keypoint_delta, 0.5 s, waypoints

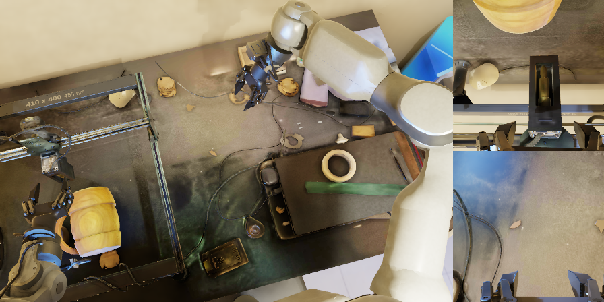R 43 966 469, -34 93 -17, -45 0 89, 58. L -443 910 212, -22 50 84, -97 0 -25, 68. Camera 1163, 0 95 31, 100 0 0

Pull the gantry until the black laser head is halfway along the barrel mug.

R501501500500499496497499504 L489522539499504498499503499
